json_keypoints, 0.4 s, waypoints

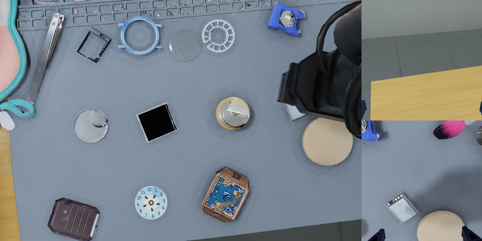R 334 -195 52, 0 0 -100, -19 -98 0, 69. L 538 228 214, 95 -12 -29, -12 -99 4, 103. Camera 310 8 703, 1 -8 -100, 1 -100 8
{"right": {"points": [334.0, -194.3, 172.4, 342.8, -151.1, 52.3, 325.8, -238.6, 52.6]}, "left": {"points": [423.7, 243.0, 248.5, 530.3, 166.9, 216.0, 544.8, 289.4, 211.3]}}

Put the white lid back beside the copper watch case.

{"right": {"points": [294.9, -209.0, 170.0, 303.5, -164.7, 50.1, 287.8, -253.0, 49.8]}}
